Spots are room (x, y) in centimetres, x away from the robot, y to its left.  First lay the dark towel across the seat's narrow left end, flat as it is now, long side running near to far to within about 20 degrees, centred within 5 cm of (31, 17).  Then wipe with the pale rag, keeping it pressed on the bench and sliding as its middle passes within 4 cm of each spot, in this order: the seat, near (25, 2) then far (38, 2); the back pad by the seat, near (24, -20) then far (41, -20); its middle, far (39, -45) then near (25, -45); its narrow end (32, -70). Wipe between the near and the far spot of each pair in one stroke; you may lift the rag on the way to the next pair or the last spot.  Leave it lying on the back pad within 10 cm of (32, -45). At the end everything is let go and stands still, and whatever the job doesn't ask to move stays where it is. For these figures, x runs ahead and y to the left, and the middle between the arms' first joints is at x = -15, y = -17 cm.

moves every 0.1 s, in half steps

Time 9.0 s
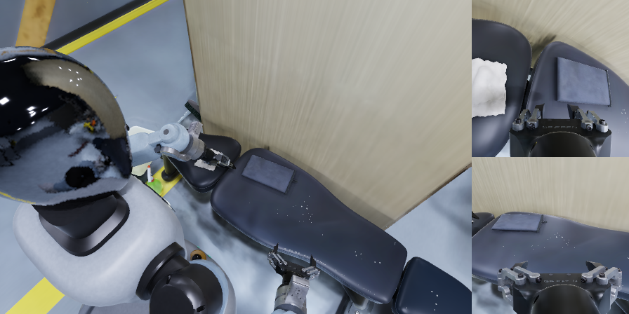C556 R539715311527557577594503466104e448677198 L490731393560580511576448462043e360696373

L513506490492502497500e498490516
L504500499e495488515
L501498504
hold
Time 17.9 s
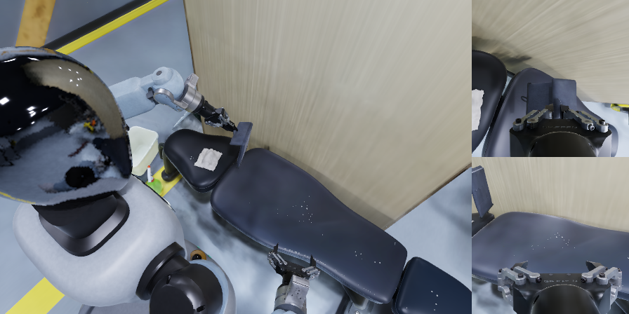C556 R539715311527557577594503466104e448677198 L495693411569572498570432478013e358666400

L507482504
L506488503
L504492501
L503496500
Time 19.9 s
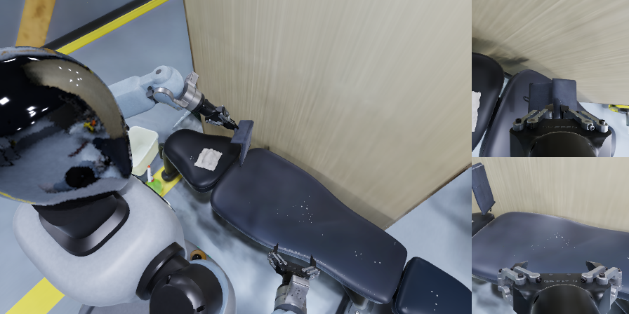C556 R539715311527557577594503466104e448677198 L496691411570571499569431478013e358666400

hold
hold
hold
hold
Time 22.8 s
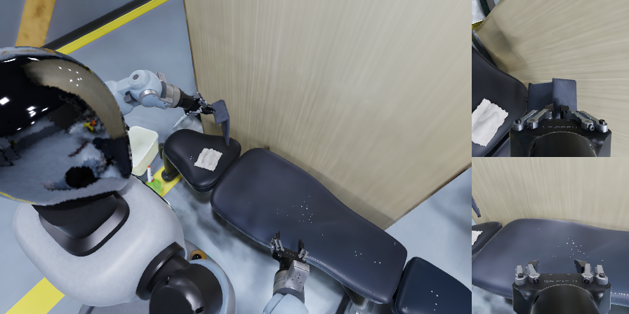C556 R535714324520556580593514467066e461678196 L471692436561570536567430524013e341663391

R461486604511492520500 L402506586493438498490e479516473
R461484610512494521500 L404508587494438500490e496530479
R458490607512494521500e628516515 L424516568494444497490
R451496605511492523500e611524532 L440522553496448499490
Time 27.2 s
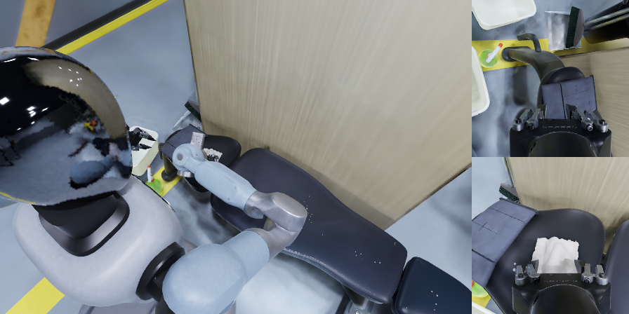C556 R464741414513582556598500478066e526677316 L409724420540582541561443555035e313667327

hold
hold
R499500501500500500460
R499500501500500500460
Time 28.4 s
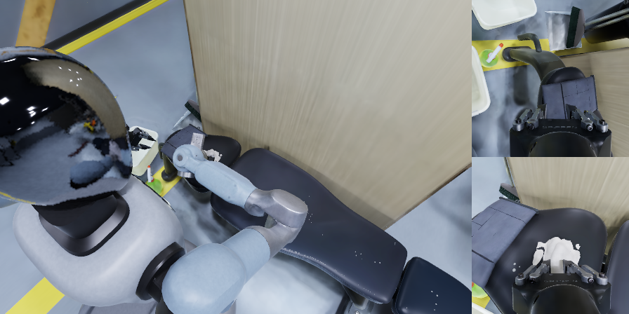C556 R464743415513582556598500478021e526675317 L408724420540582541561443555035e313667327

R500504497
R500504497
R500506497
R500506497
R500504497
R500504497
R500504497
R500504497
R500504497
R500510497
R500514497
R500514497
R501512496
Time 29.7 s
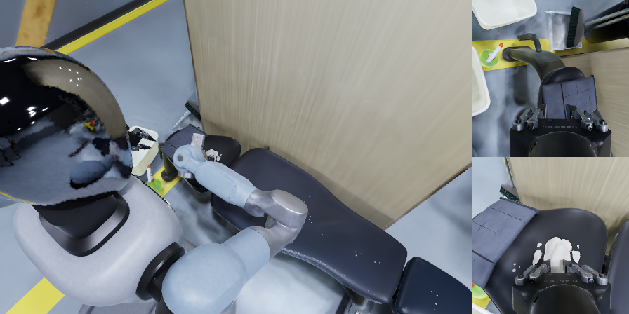C556 R464743415512582557598500478021e526675317 L408724420540582541561443555035e313667327

R501512496
R501512496
R501512496
R501512496
R501512496
R501512496
R501512496
R501512496
R501512496
R500512494
R500512494
R492510483
R484510471
R467510451
R453512434
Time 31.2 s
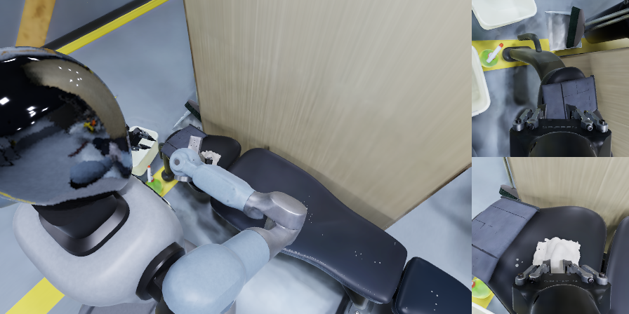C556 R462742411514581557597500477021e526677316 L408724420540582541561443555035e313667327

R455514438
R463512453
R496512493
R521512527
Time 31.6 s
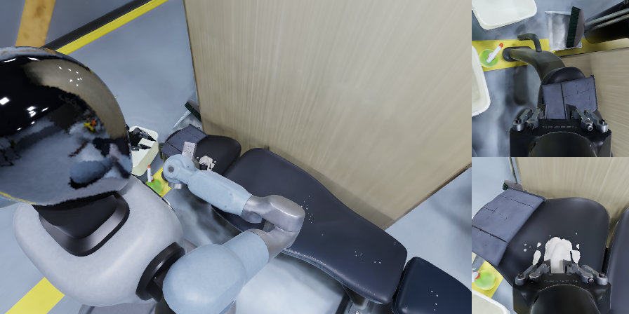C556 R458743407512581557598500479021e525678315 L408724420540582541561443555035e313667327

R547508560
R571510576
R589512581497506494490
R593512580497506494490
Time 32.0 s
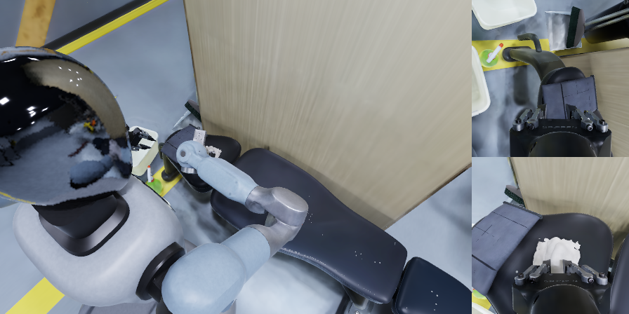C556 R465742421509582557598502481021e527673318 L408724420540582541561443555035e313667327

R588512568497506494490
R581512555497506494490
R565498518497506494490
R555488488499506496490
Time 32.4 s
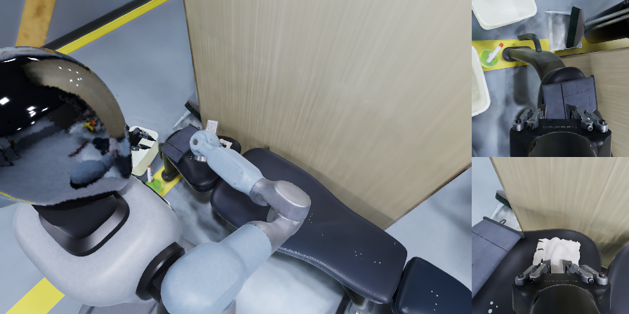C556 R477742429511582556598501479021e529669319 L408724420540582541561443555035e313667327

R543472447
R530458424
R525462399501502499490e561484433
R522478382e561490419
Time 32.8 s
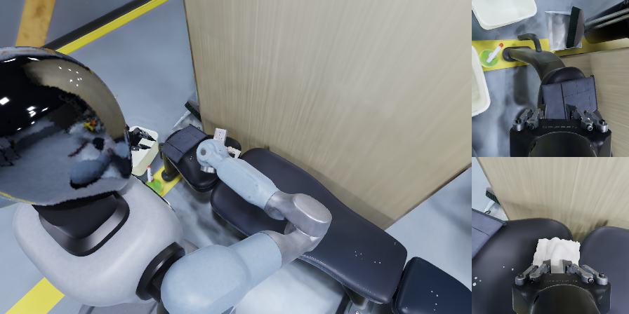C556 R485738412514582555597499476021e539668307 L408724420540582541561443555035e313667327

R522490367500502500490
R524494363
R522494367501502501490
R522496370
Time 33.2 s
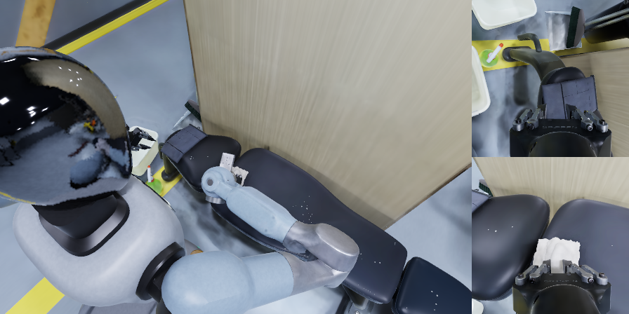C556 R492738386516582554596499473021e549666287 L408724420540582541561443555035e313667327

R515504389
R509512405e513502407
R501512432e504506435
R499510453
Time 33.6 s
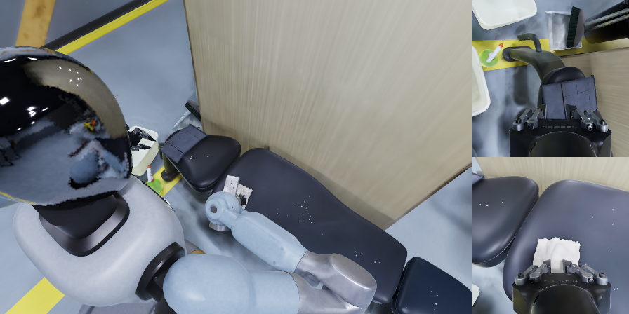C556 R495740368515583554596499473021e553666270 L408724420540582541561443555035e313667327

R499500482
R499498493
R497494503
R500496503
R500496503
R500496503
R499496501
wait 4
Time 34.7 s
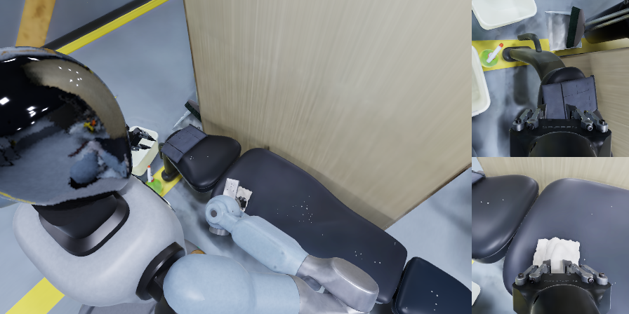C556 R495740367515582555596500474021e553665269 L408724420540582541561443555035e313667327

R503512503
R506524503
R517526514500502500490
R525518526
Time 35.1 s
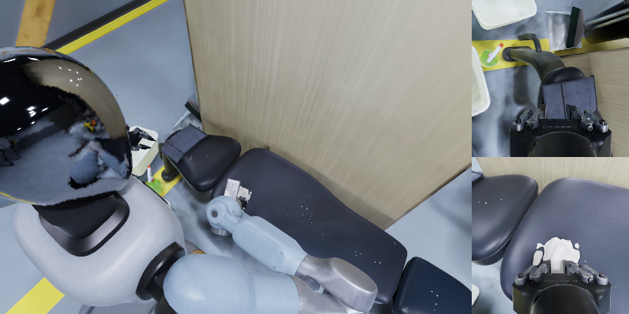C556 R496743369515582556596500474021e553666269 L408724420540582541561443555035e313667327

R548510553499504499490
R568510571499506499490
R582510582499508496490e495506524
R586510581497510497490e492510527
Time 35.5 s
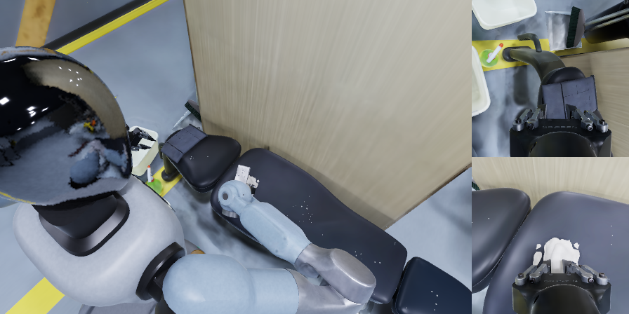C556 R505742384516581556596500472020e553665274 L408724420540582541561443555035e313667327

R582512579497510500490
R582512579499508499490
R586512570497508497490
R588512560497508497490
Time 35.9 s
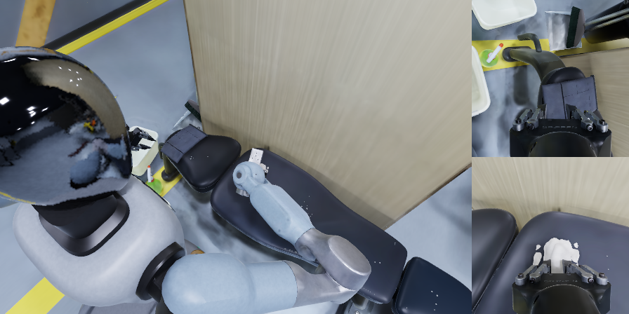C556 R517742400517581556595501469020e552665280 L408724420540582541561443555035e313667327

R593512519497510497490
R595512483497510497490
R603512440494508497490
R608512416494508497490
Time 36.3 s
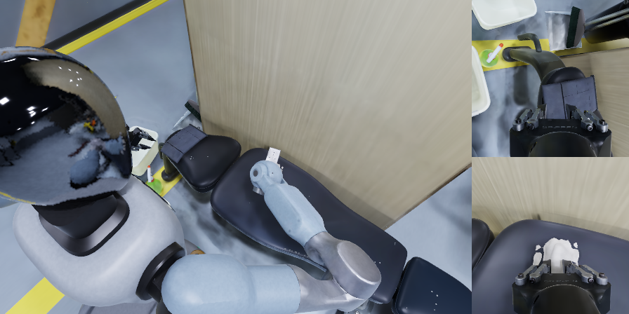C556 R534742397520581555594501465020e555661274 L408724420540582541561443555035e313667327

R609512403496508499490
R597514404497506500490
R595514403496508499490
R594514404496508499490
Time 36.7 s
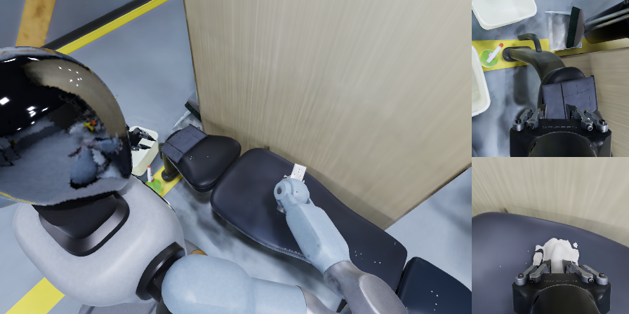C556 R553742380523581554592500461020e557653255 L408724420540582541561443555035e313667327

R594512404496506499490
R592514403494508500490
R560514406496508501490
R531514412497506500490
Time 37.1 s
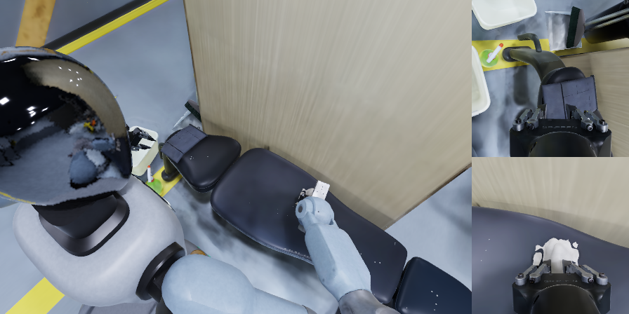C556 R568742364526581553590500457020e556646240 L408724420540582541561443555035e313667327

R481514411
R448514408496502501490
R424514409494502503490
R415514409496500504490
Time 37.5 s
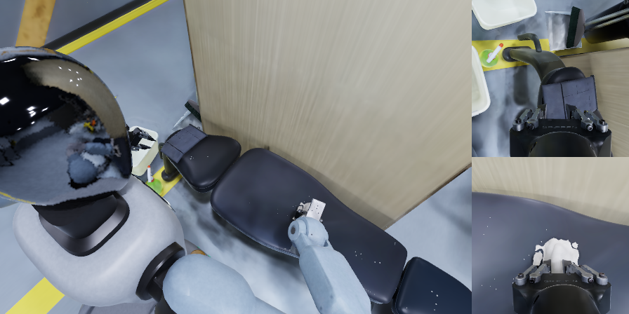C556 R561742348528580552589499454020e553640229 L408724420540582541561443555035e313667327

R415514409
R420514411496502504490
R441510427496502504490e480480459
R459508440496500504490
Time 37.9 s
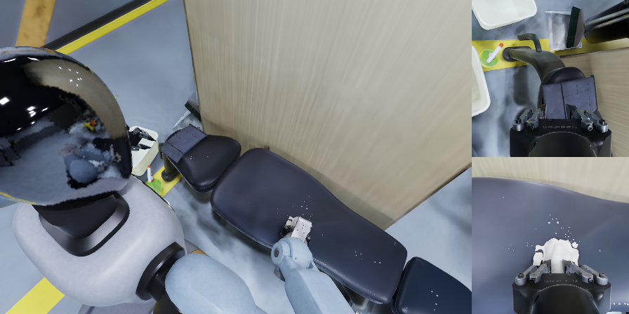C556 R549742334528581552589499454020e549634220 L408724420540582541561443555035e313667327

R508494451
R546478456497504503490
R601478464497508500490
R631482477499508499490
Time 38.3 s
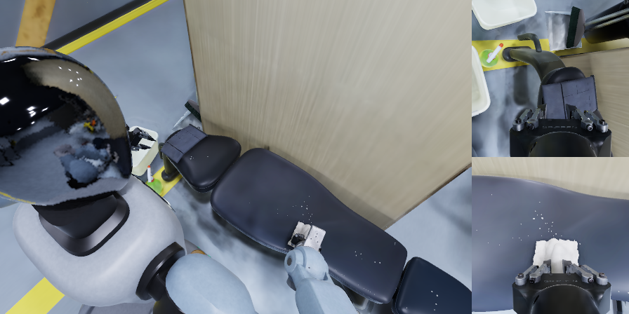C556 R559739327527582550588501452020e545628214 L408724420540582541561443555035e313667327

R659490478500510497490
R669494479500512497490
R674498477500512497490
R673496481500512497490
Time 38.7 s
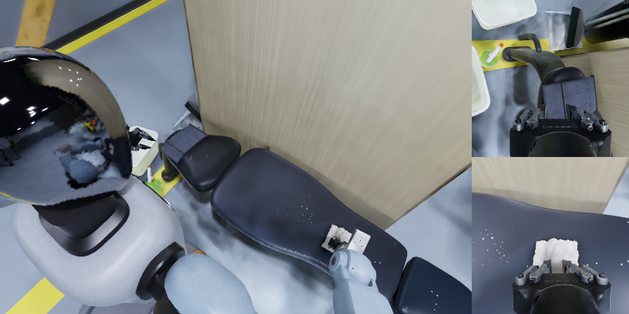C556 R590739323530582548585500447020e545627214 L408724420540582541561443555035e313667327

R652500479500510497490
R626502481500508497490
R584520472499508499490
R557530467500508500490
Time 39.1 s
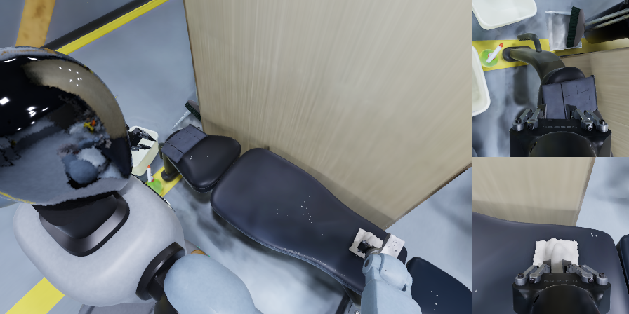C556 R611741320533582547582499443020e547631217 L408724420540582541561443555035e313667327

R518528461
R494520456
R470516437
R453516428
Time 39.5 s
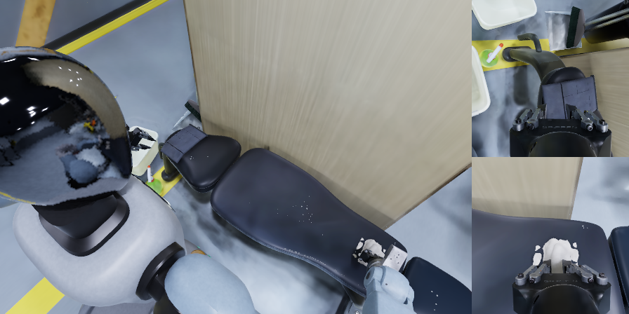C556 R610742312535580548581499442020e546628214 L408724420540582541561443555035e313667327

R446512435
R447510448
R442494483
R439476514
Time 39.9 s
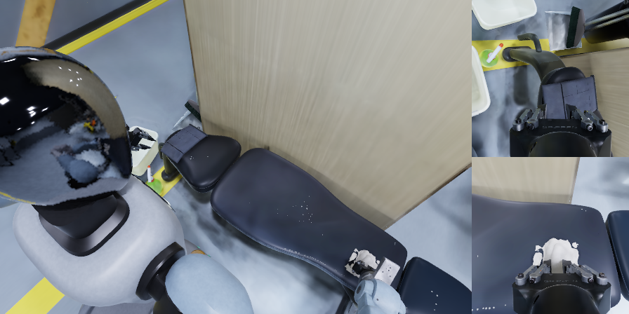C556 R601742305534582546581499441020e542622210 L408724420540582541561443555035e313667327

R422476558
R419480583e514512514
R397492607
R386498615
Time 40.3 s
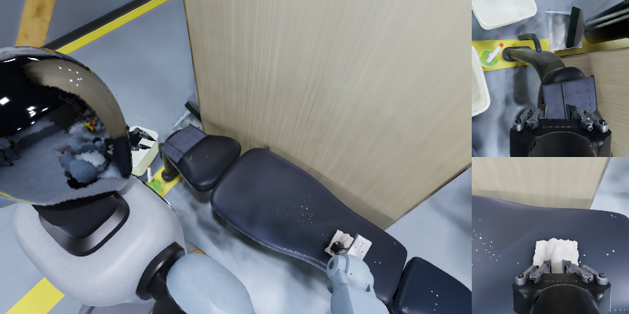C556 R585739321535582545580498441019e544627213 L408724420540582541561443555035e313667327

R387500611
R402496603
R431504575e513576537
R447510557e505570528
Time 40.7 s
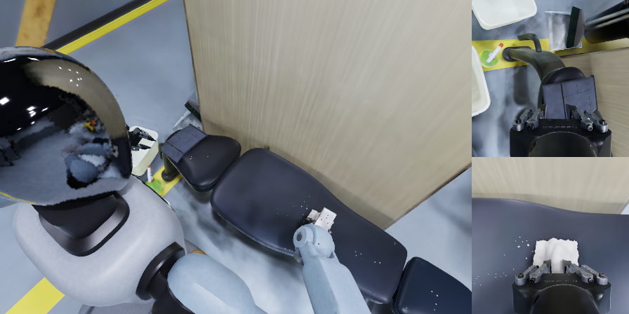C556 R568739339534582547581499442019e549640221 L408724420540582541561443555035e313667327

R465520530
R473520526
R488512514
R497506503
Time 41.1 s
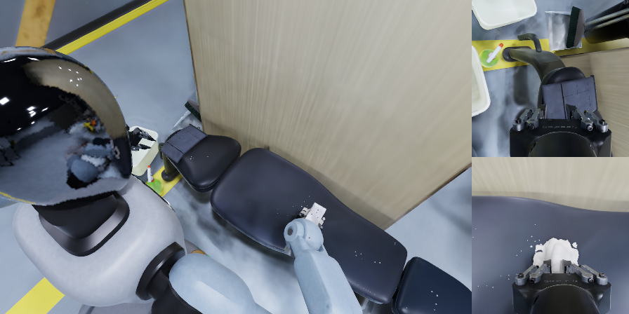C556 R563742344534582547581500442019e550647225 L408724420540582541561443555035e313667327

R501504496
R501504496
R500504497
R500504497
R500502497
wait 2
R501500499500500500536
R501498499500500500536
R499490496500500500531
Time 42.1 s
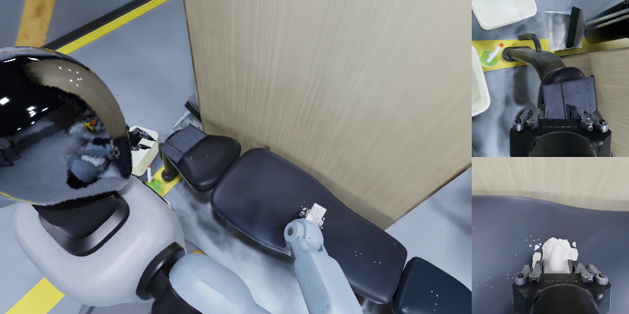C556 R564742343534582546581500442047e549646224 L408724420540582541561443555035e313667327

R496482496500500500513
R490456493
R487432490
R486418491
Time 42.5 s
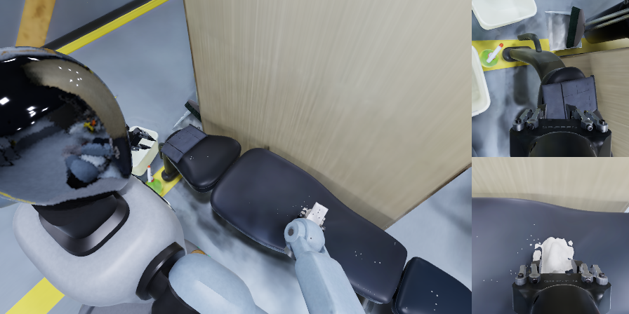C556 R562734340534583545581499441054e549641221 L408724420540582541561443555035e313667327

R483420491
R487440496
R492458500
R494478503
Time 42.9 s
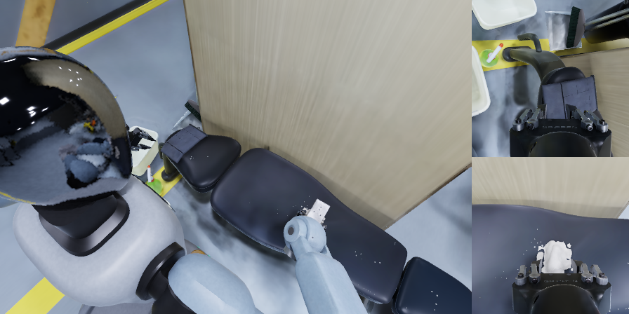C556 R560725338534582546581500441054e548635218 L408724420540582541561443555035e313667327

R499486504
R500492503
R501494504
R500494506
R500494506
R500494503
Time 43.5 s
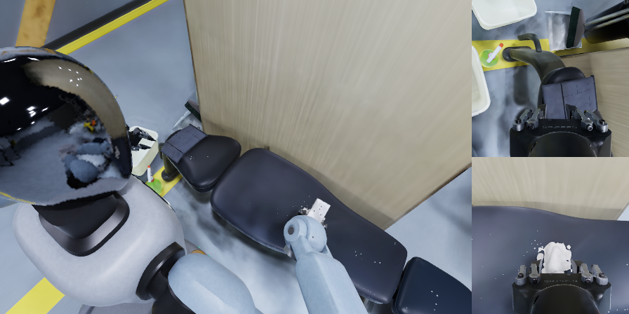C556 R560724338534582546581499442054e548635218 L408724420540582541561443555035e313667327

R499496501
hold
hold
hold
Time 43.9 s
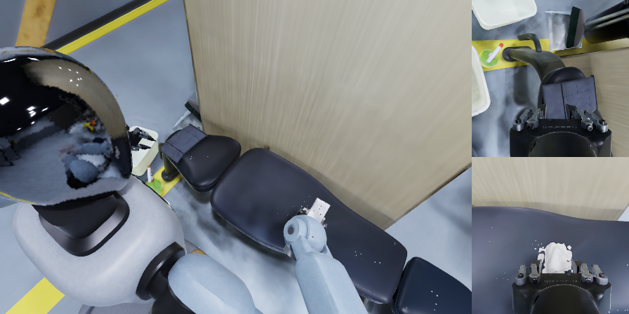C556 R560724339534582546581500442054e548635218 L408724420540582541561443555035e313667327

hold
hold
hold
hold
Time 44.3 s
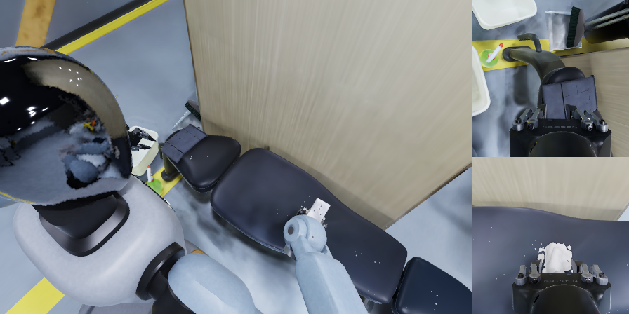C556 R560724338534582546581500442054e548635218 L408724420540582541561443555035e313667327

hold
hold
hold
hold
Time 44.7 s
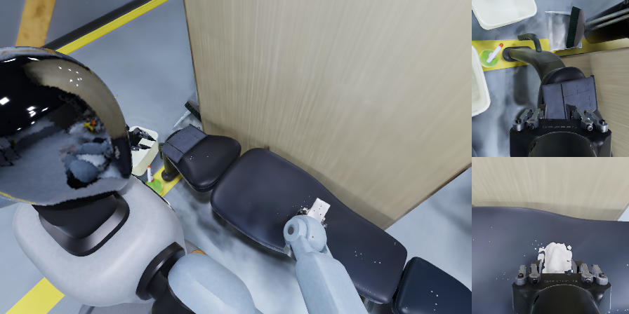C556 R560723338534582546581500442054e548635218 L408724420540582541561443555035e313667327

done
